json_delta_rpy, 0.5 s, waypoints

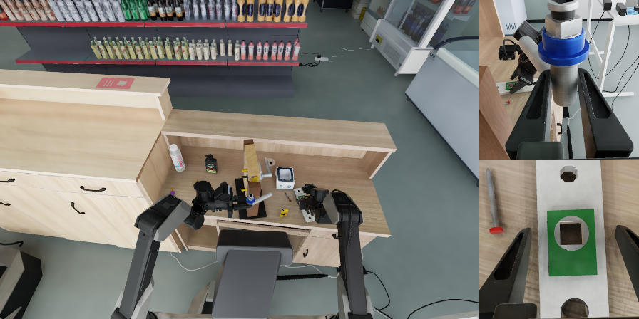R 523 -314 24, 73 13 -67, 18 -98 1, 65. L 349 -22 289, 3 -100 1, -100 -3 -3, 20. Camera -59 5 1013, 65 1 -76, 1 -100 0

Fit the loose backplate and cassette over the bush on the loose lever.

{"right": {"position": {"x": 2.0, "y": 3.2, "z": -7.2}, "rotation": {"roll": 0.0, "pitch": 0.1, "yaw": 0.5}, "grip": 0.46}, "left": {"position": {"x": 0.0, "y": 0.0, "z": 0.2}, "rotation": {"roll": 0.0, "pitch": -0.1, "yaw": 0.0}, "grip": 0.00}}
